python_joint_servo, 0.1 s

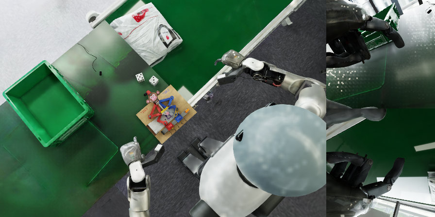R joints 3 -45 13 -111 37 18 18, 347 -341 128, 18 17 -97, 98 -1 18, 54, tips 96 90 104, 39 160 136, 15 103 70, -4 109 76, -20 105 68. L joints -9 42 -30 -117 -48 -32 17, 331 261 133, 13 -1 -99, -94 33 -12, 84, tips 101 -88 95, 42 -181 131, 15 -102 70, -3 -112 70, -17 -107 70. Camera 246 168 1236, 14 -12 -98, -68 -73 -1
right.servo_j([0.052, -0.781, 0.223, -1.931, 0.646, 0.310, 0.310])
right.gripper.move(0.054)
right.move_thumb(0.096, 0.090, 0.104)
right.move_index(0.039, 0.160, 0.136)
right.move_middle(0.015, 0.103, 0.070)
right.move_ring(-0.004, 0.109, 0.076)
right.move_little(-0.020, 0.105, 0.068)
left.servo_j([-0.157, 0.734, -0.527, -2.035, -0.841, -0.551, 0.295])
left.gripper.move(0.084)
left.move_thumb(0.101, -0.088, 0.095)
left.move_index(0.042, -0.181, 0.131)
left.move_middle(0.015, -0.102, 0.070)
left.move_ring(-0.003, -0.112, 0.070)
left.move_little(-0.017, -0.107, 0.070)

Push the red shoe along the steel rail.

right.gripper.move(0.059)
right.move_thumb(0.095, 0.091, 0.104)
left.servo_j([-0.084, 0.766, -0.421, -2.010, -0.781, -0.482, 0.286])
left.gripper.move(0.088)
left.move_middle(0.015, -0.101, 0.070)
